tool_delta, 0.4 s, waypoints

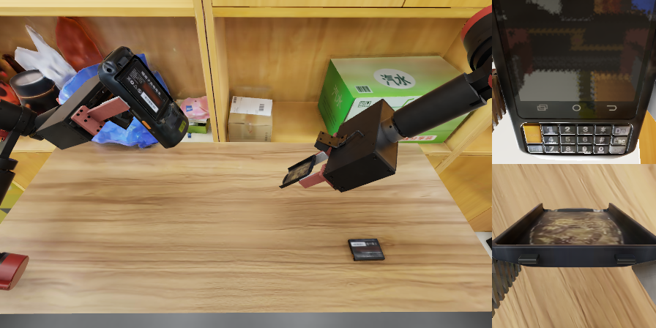R 131 365 290, -50 84 21, 44 4 90, 58. L -170 194 309, 87 -44 -20, 19 -7 98, 69. Base. Head 0 50. Camera 559, 0 76 64, 100 0 0

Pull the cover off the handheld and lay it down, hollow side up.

R581504636502532499487 L500500500500500500483 B500500500 E500499
